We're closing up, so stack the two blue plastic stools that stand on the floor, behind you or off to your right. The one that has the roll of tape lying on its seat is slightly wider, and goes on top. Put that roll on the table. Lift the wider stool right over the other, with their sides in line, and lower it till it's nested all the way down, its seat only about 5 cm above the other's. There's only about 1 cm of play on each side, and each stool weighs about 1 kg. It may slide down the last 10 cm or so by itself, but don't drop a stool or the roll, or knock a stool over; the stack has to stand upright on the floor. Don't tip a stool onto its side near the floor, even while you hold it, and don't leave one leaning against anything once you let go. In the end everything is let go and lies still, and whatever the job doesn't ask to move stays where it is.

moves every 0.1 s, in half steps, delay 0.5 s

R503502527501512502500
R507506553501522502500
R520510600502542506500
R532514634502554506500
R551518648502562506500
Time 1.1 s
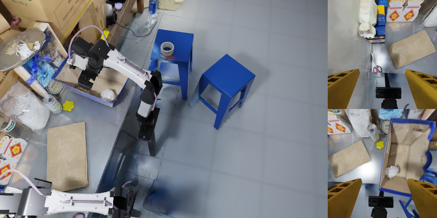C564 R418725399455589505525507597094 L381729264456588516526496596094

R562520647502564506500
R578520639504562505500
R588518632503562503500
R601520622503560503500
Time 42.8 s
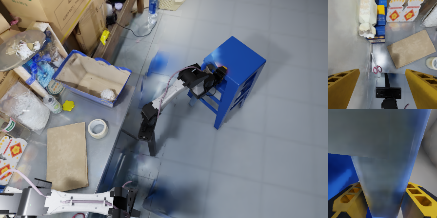C564 R601801462574504568508400498048 L381729263456588516526496596094

R502526504504500494490
R502522504504500494490
R502514504504500494490
R499508503504500494490
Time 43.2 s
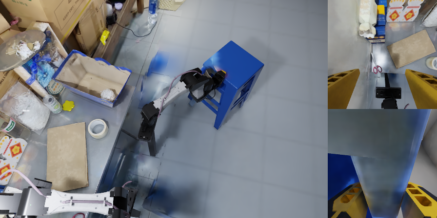C564 R602813463574505567508400498048 L381729263456588516526496596094

R499502503504498494490
R499500503504498494490
R499500503504498494490
R502494504499500498519
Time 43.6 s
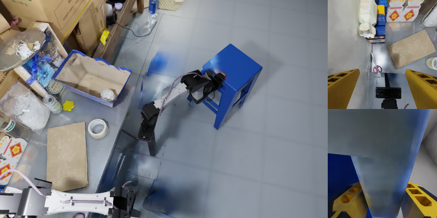C564 R602819463574506567508400499048 L381729263456588516526496596094

R502486504493500505519
R505482507485500515532
R508490508473498529515
R508484508466498534519
R505484507466498534512
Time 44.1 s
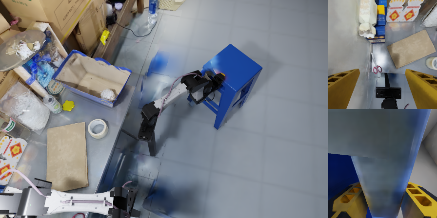C564 R602820463574505567508400499048 L381729263456588516526496596094

R502494504465498534505
R498506501465498534500
R496508502465498534500
R497508503465498534500
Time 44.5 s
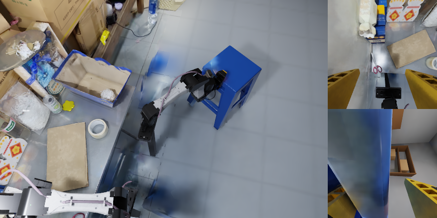C564 R604819464573517566517402506085 L381729263456588516526496596094

R493506499468498533500
R491502495470498528500
R485496485475498523500
R478494479477498523500
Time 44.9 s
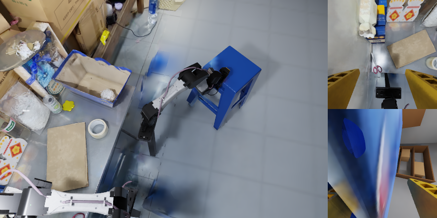C564 R605821465567543561535410525094 L381729263456588516526496596094

R467492468480498519500
R458490461484496518500
R442486449487496514500
R427486435488496514500
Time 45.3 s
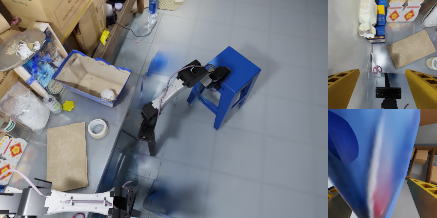C564 R605824466558563552550422538094 L381729263456588516526496596094

R422482429495496509500
R419480421498496505500
R413492422499496507500
R401536409492496516500
